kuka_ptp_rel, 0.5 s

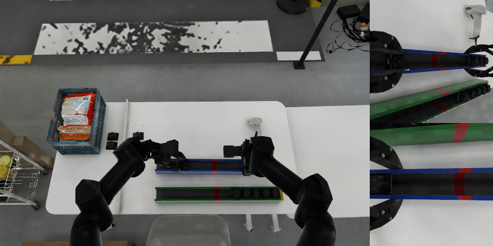R joints -54 -35 78 -67 10 33 61, 485 -276 40, 0 0 -100, 100 -5 0, 62. L joints -55 20 -76 -46 16 2 -53, 499 15 73, -3 -62 -79, -100 5 -1, 32. Camera 70 6 1362, 45 0 -90, -4 -100 -1

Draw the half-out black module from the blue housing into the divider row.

R: GRIP(21.5)
L: PTP_REL {A1 0.09, A2 4.53, A3 0.78, A4 4.01, A5 0.36, A6 -7.54, A7 -3.44}
L: GRIP(0.0)
